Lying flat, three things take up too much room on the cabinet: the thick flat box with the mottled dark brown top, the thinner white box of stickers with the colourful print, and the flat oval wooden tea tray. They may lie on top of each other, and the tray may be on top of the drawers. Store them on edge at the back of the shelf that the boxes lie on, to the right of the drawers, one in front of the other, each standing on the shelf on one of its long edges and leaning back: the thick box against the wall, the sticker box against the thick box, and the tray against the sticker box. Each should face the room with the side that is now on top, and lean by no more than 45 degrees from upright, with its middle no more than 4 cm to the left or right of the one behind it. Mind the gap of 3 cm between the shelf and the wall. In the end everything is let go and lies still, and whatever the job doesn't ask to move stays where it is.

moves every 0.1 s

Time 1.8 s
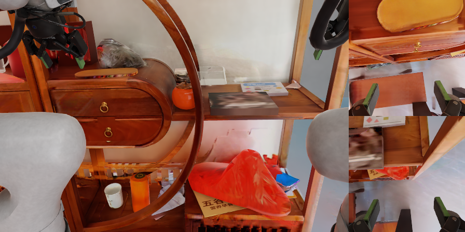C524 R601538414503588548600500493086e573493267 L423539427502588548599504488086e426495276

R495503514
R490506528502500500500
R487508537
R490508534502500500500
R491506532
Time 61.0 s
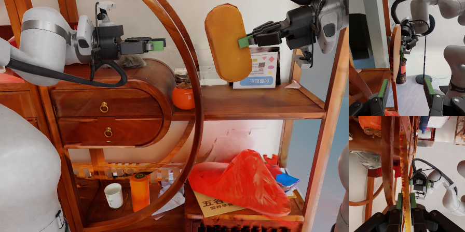C524 R542526425408531523481516403011e621488294 L491524421600499494494500400056e393478320

R507502506501502493490 L477498500
R509505510502503490490 L495499499
R514506515504505485490 L503500500
R518506520505508482490
R516507518505507483490
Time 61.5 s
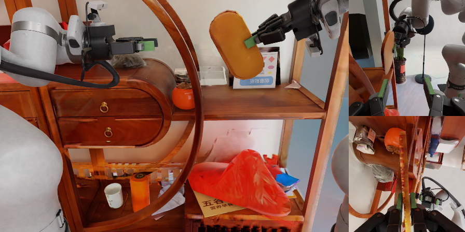C524 R549528432420550535477529407011e613484293 L487524421600499494494500400056e392479319

R517509520505507483490
R516509521504507482490
R517510522504507482490
R517511522504507482490
R517512523504507483490
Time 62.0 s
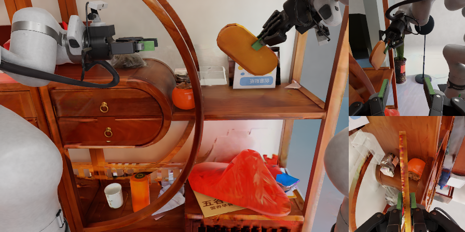C524 R559532444445567549478545414011e602478295 L487524421600499494494500400056e392479319

R516513524504507483490
R516513526505507482490
R516514526505507482490
R516515526504507483490
R517516526504508483490
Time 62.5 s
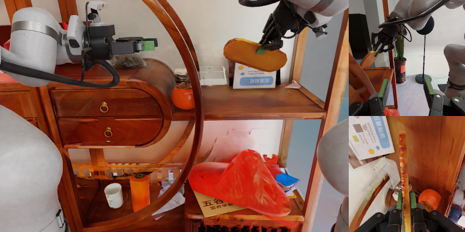C524 R567538457474574562484560421011e590472304 L487524421600499494494500400056e392479319

R517515527503507483490
R516517527502506484490
R516517529498505487490
R515518530496504489490
R513518531492503491490
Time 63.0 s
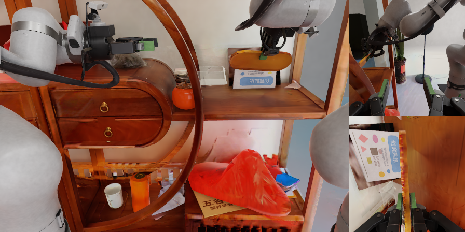C524 R574546472498578562493562422011e579468320 L487523421600499494494500400056e392479319

R513520530490502493490
R508513519492501496490
R507513519491500499490
R508517521487499499490
R507516523488499499490
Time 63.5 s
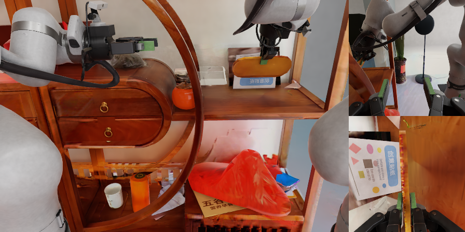C524 R579553483503588548496548412011e578469338 L487523421600499494494500400056e392479319

R506517525487499500490
R506518521484499501490
R506514521487499501490
R505517523489500501490
R504520517488501501490
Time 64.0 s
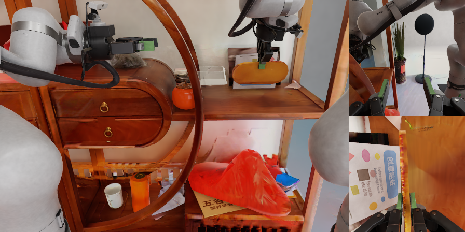C524 R581561494502596528497528404011e578475358 L487523421600499494494500400056e392479319

R505520516490503502490
R503520514494504502490
R501512501497502501514
R500504498499500501507
R501502502501500500511
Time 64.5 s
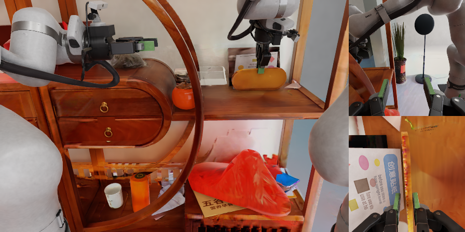C524 R582565498502597522493522403019e578479367 L487523421600499494494500400056e392479319

R501505506502500500500
R501506512502500500507
R503506515503500500500
R503505517503500500508e506507511
R502506515503500500500e505506509
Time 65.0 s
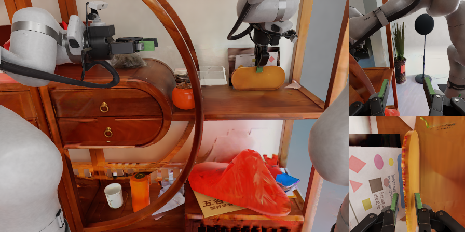C524 R583566505502596529493529405028e579481370 L487524421600499494494500400056e392479319

R502505509
R501505507502500500500
R501505507502500500500
R503507505
R502504501
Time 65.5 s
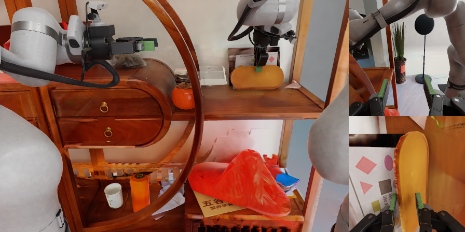C524 R583566509502594533493533406030e580482371 L487524421600499494494500400056e392479319

R501499500
R501497498
R501498498
R501500498
R501503498
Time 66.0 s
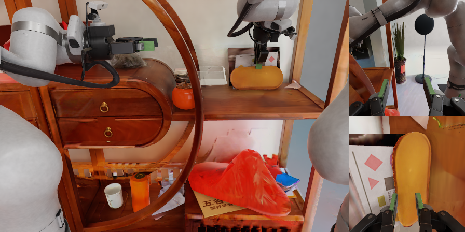C524 R583563509502594533493533406030e580482371 L487524421600499494494500400056e392479319

R501505498
R501505498
R501505498
R501503500
hold
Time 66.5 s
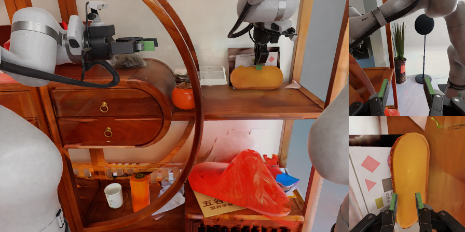C524 R583564509502595532493532406030e580481370 L487523421600499494494500400056e392479319

hold
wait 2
R499488486501500500500
R498475471502500500500
R497467460504500500518
R496470460505500500518
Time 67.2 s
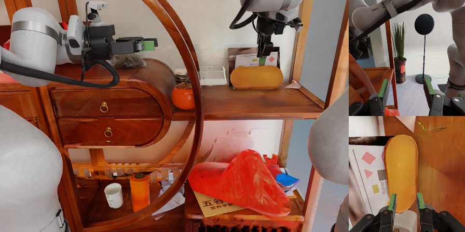C524 R582553498502593535493536407037e579475357 L487523421600499494494500400056e392479319

R497477464506500500534
R497476464507500500525
R497474462508500499536
R497474462508501499527
R499487477504501500518
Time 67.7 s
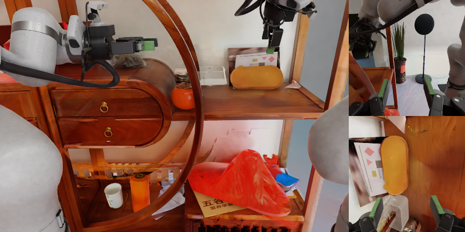C524 R581539480503588547493547412080e578468334 L487524421600499494494500400056e392479319

R500498493501500500510
R501505504
R500501503
hold
hold
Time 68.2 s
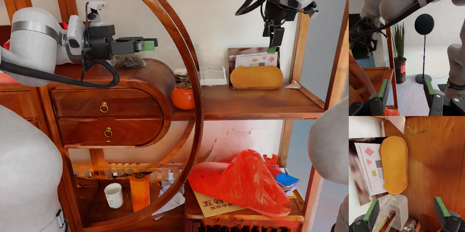C524 R581540480503588547494547412086e578468332 L487524421600499494494500400056e392479319

hold
hold
hold
hold
hold
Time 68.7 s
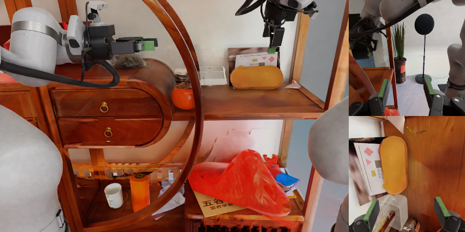C524 R581540480503588547494547412086e578468332 L487524421600499494494500400056e392479319

hold
hold
hold
hold
hold
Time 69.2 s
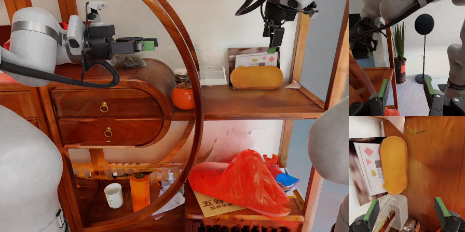C524 R581540480503588547494547412086e578468332 L487524421600499494494500400056e392479319

hold
hold
hold
hold
hold
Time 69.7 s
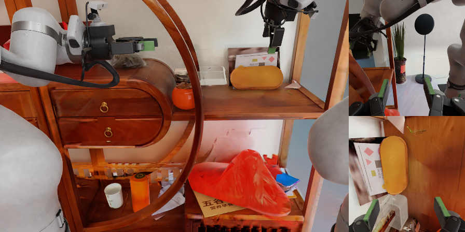C524 R581540480503588547494547412086e578468332 L487524421600499494494500400056e392479319

done
